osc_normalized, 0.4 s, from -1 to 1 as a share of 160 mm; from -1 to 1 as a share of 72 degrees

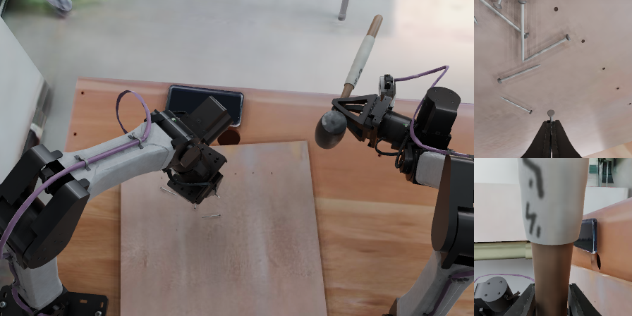R 414 -186 135, 39 91 -16, -4 -16 -99, 21. L 249 43 61, -10 -28 -95, 85 -53 7, 0. Camera -41 -34 1064, 34 3 -94, 9 -100 0

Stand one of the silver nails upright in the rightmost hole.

[0.000, 0.000, 0.000, 0.000, 0.000, 0.000, 1.00, 0.133, -0.226, 0.050, 0.187, -0.318, -0.202, 1.00]
